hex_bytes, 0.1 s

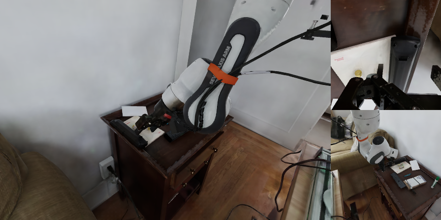R -49 401 473, -54 83 11, -66 -34 -67, 74. Camera 732, 4 53 84, 100 -8 0

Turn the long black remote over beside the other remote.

8147F5846800800800272
